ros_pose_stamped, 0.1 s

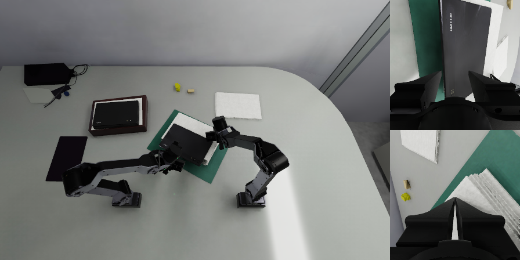R 349 -139 87, 63 13 -76, -75 -15 -65, 0. L 203 54 114, 58 -33 -74, 65 -35 67, 50. Camera -198 -16 1028, 50 -1 -86, 0 -100 1
right_pose: {position: {x: 0.3490, y: -0.1393, z: 0.0866}, orientation: {x: -0.727, y: 0.594, z: -0.219, w: 0.266}}
right_gripper: {position: 0.0000}
left_pose: {position: {x: 0.2027, y: 0.0543, z: 0.1142}, orientation: {x: 0.803, y: 0.476, z: 0.179, w: 0.311}}
left_gripper: {position: 0.0504}

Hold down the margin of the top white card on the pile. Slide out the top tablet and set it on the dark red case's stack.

right_pose: {position: {x: 0.3482, y: -0.1401, z: 0.0848}, orientation: {x: -0.730, y: 0.595, z: -0.215, w: 0.258}}
left_pose: {position: {x: 0.1962, y: 0.0590, z: 0.1044}, orientation: {x: 0.792, y: 0.472, z: 0.199, w: 0.333}}
left_gripper: {position: 0.0501}
